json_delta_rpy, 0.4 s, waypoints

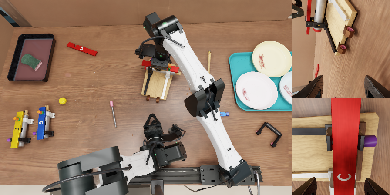R 452 -11 104, 6 2 -100, 97 -25 5, 52. L 218 25 64, 91 6 -40, -38 -19 -90, 45. Camera 63 38 795, 33 2 -95, -2 -100 -3

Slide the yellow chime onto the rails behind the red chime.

{"right": {"position": {"x": -0.1, "y": -1.2, "z": 14.4}, "rotation": {"roll": 0.9, "pitch": -1.1, "yaw": 0.0}}, "left": {"position": {"x": -1.3, "y": 25.2, "z": 4.2}, "rotation": {"roll": 1.1, "pitch": 3.5, "yaw": 4.4}, "grip": 0.63}}
